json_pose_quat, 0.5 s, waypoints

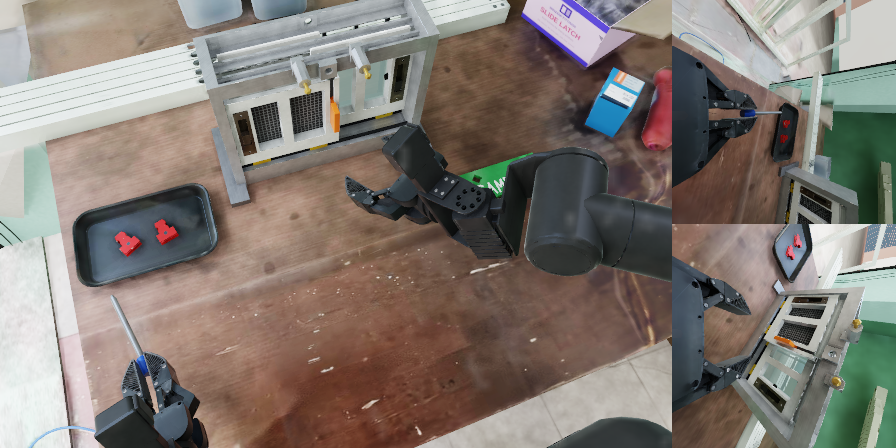R 563 -153 100, 81 25 -53, 42 -87 24, 78. L 382 238 65, 86 19 -47, 24 -97 5, 16. Camera 155 50 783, 42 -15 -89, -34 -94 0
{"right": {"position": [0.563, -0.153, 0.100], "rotation": [0.000, -0.837, -0.252, -0.485], "gripper": 0.078}, "left": {"position": [0.382, 0.238, 0.065], "rotation": [0.040, -0.849, -0.115, -0.515], "gripper": 0.016}}

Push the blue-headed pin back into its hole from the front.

{"right": {"position": [0.540, -0.263, 0.081], "rotation": [-0.004, -0.830, -0.475, -0.293]}, "left": {"position": [0.412, 0.116, 0.134], "rotation": [-0.217, -0.813, -0.225, -0.492], "gripper": 0.000}}
